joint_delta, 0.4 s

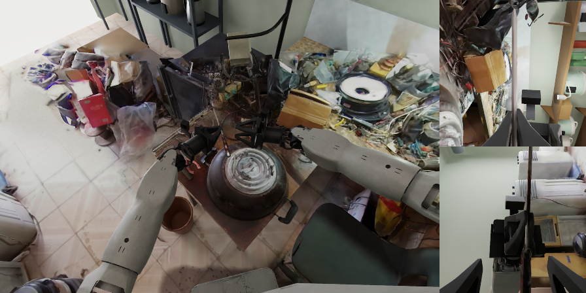R joints -27 -45 55 79 -123 -37 29, 597 -104 289, 36 93 0, 1 0 -100, 60. L joints 16 19 -34 -79 108 31 3, 636 -42 272, 52 -85 -11, 4 -11 99, 5. Torso joints -41. Base. Head -12 58. Camera 170 46 915, 52 -10 -85, -22 -98 -2

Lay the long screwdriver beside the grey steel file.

R513477483512507496487501 L476534515449495467392495 B500500500
